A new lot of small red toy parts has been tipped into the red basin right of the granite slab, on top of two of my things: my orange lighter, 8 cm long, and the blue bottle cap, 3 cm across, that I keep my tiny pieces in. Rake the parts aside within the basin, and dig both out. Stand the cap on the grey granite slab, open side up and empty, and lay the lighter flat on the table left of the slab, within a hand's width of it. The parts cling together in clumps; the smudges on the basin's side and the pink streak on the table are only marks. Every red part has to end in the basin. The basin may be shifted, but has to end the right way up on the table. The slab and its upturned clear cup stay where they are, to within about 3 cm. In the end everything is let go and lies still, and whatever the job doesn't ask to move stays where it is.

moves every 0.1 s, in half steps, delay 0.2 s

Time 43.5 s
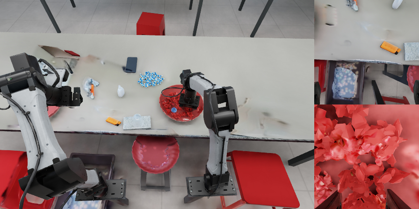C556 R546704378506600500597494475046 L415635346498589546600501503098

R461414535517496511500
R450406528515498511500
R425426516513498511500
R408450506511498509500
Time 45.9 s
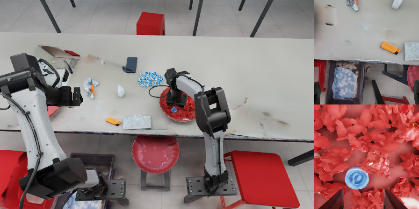C556 R528702379504600506597498477041 L415635346498589546600501503098

R493490511
R497494506
hold
hold
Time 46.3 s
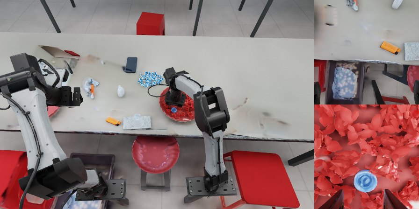C556 R527701381501600508597501477041 L415635346498589546600501503098

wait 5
R504512496500506500500
R504522496500514500500
R503532494500520500500
R505540490498522498500
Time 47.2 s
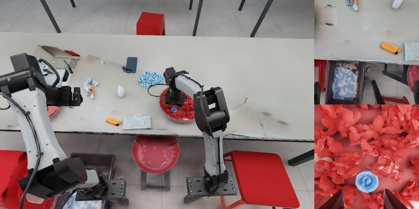C556 R526701381501600509597501475041 L415635346498589546600501503098

R505534492498518498500
R505532494500512498500
R506528496500506498500
R505528494
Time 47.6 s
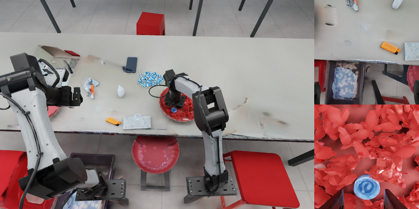C556 R526705381501600508594502466041 L415635346498589546600501503098

R505532492
R505538492
R505536492
R505532490
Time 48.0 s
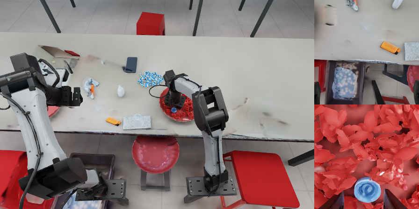C556 R527705381501600508594502465041 L415635346498589546600501503098

R505526490
R505526490
R505526490
R505526490
R505526490
R505526490
R505526490
R505528490
R505526490
R505514490498496496500
R505500490500492496500
R505498490500482496495
R505494488502472496495
R503494490502476498500
R503494490502482500500
R501494492502490500500
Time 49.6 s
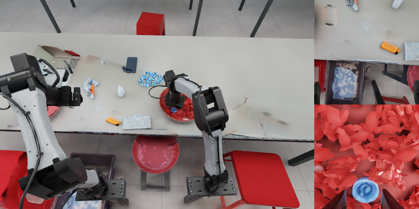C556 R527705381502600509596500472037 L415635346498589546600501503098

R503494492502492500500
R503494492502494500500
R503494492
R502494496
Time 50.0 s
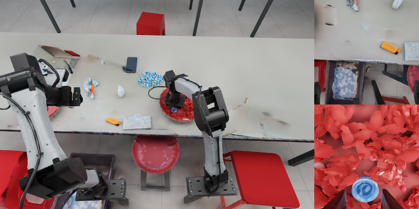C556 R527705381502600509597501475037 L415635346498589546600501503098

R502494496
R502496496
R502496496
R500496498
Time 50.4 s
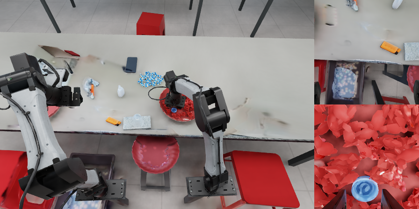C556 R527705380501599510597501477037 L415635346498589546600501503098

R500496500
R500496500
R500496500
R500496500
R500496500
R500496502
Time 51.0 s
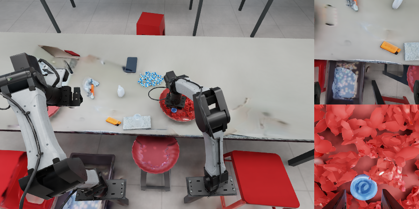C556 R527705380501600510597501477037 L415635346498589546600501503098

R500496502
R498496504
R498496504
R498496504
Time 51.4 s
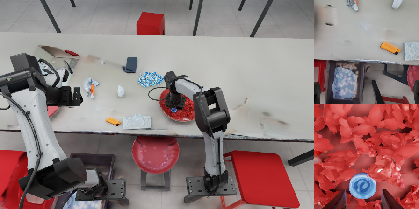C556 R527705379502600509597501477037 L415635346498589546600501503098

R498498504
R498498504
R498498504
R498498504
R498506504
R496514504
R496514504
R498520502
R500526500
R502530498
R504534496
R503536494
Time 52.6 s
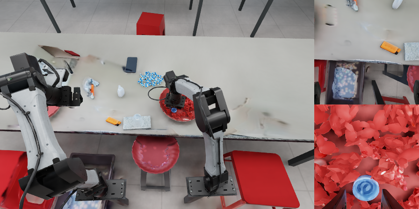C556 R527705381501599511597502477037 L415635346498589546600501503098

R503534494
R503530494
R505530494
R505530492494502499500
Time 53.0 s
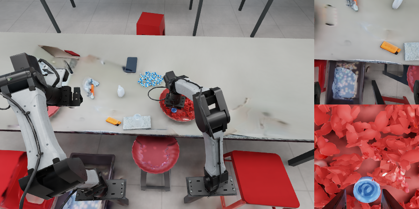C556 R526705381501599512597502477037 L415635346498589546600501503098

R505530492494502497500
R505530494494502499500
R505530494494502499500
R505530494494502499500
R505528494
R503528492
R503528492
R503526492494500497500
R503524492494500499500
R503524492494500499500
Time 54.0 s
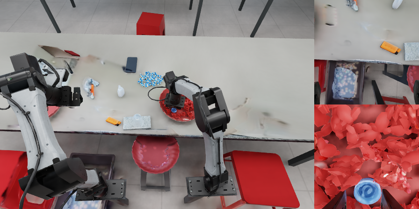C556 R526706381501599512597502477037 L415635346498589546600501503098

R503524490494500499500
R501524490494498499500
R503514488494500499500
R503504488494504499500
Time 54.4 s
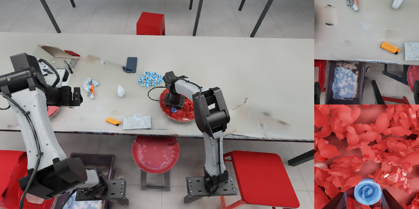C556 R526706381501599512597502477036 L415635346498589546600501503098

R503500486494506499500
R505494486492510501500
R505494488494510501500
R505492486494510501500
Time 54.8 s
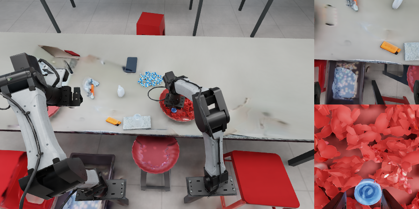C556 R526706381502599513597502475036 L415635346498589546600501503098

R505496484494508499500
R505500484494506499500
R505504484492504499500
R507508483492502499500
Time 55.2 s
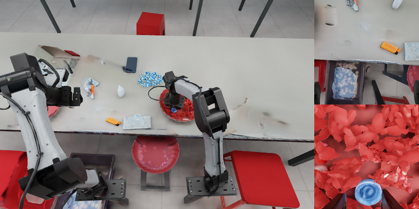C556 R526706381502599513596502471036 L415635346498589546600501503098

R507510483492502499500
R505514484492500499500
R505518484492500499500
R505520484492500499500
R504522482492500499500
R504524482492500499500
R506524481492500499500
R506524481490500499500
R504524480490500499500
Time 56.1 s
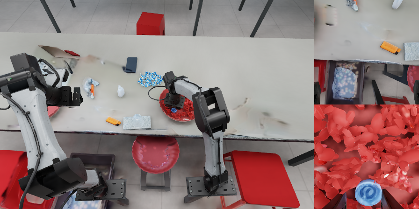C556 R526706381502599513596502471036 L415635346498589546600501503098

R504524480490500499500
R506524481490500499500
R506524479490500499500
R506524479490500499500
R504524480490500499500
R504510482490500499500
R504498482488502499500
R505484484488502499500
R503472486488504501500
R505476484488504501506
R505480486492502501506
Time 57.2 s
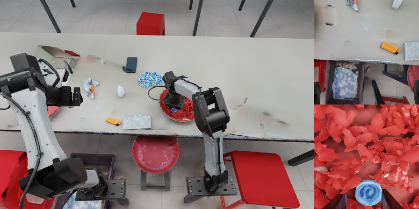C556 R526706381502599511595501470036 L415635346498589546600501503098

R503482494
R502482500
R500482500
R500482500
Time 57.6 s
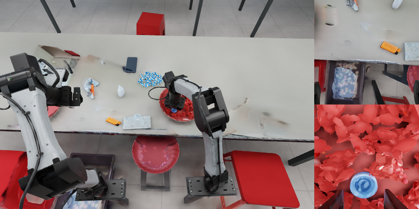C556 R527705379503600508595500470042 L415635346498589546600501503098

R500482502
R500482502
R500482502
R498484504
R498488504
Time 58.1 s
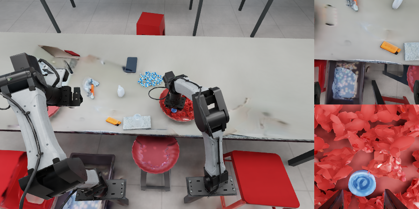C556 R527705379503600507595499469042 L415635346498589546600501503098

R498490504
R498490504
R500492502
R500494502
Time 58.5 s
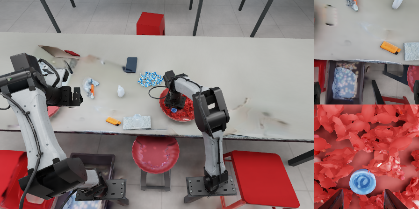C556 R527704379502600507595500469042 L415635346498589546600501503098

R500494502
R500494502
R498494502
R498494502
R498494502
R500494502
R500494502
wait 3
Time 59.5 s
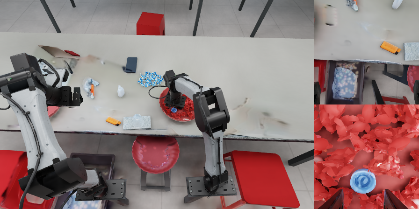C556 R527703379502600508595500469042 L415635346498589546600501503098

hold
R502508500
R504512498
R504520498
R504526496
R503530494
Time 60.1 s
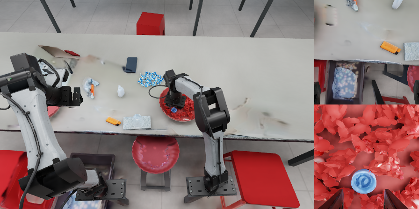C556 R527703380502600509595501469042 L415635346498589546600501503098

R503532494
R503530494
R503534494
R503536494
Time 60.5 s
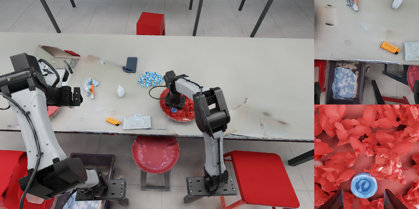C556 R527705380501600510595502469042 L415635346498589546600501503098

R503532494
R503528494494500499500
R501528494494500499500
R501528494494500499500
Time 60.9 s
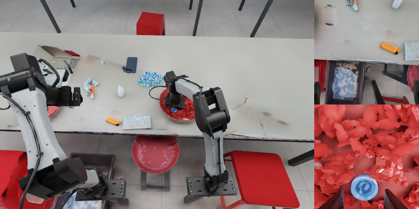C556 R527705380501599510595502469042 L415635346498589546600501503098

R503528494494500499500
R501528494494500499500
R501528494494500499500
R503528494494500499500
R501528494
R501526494
R501520494
R501502494
R499496492
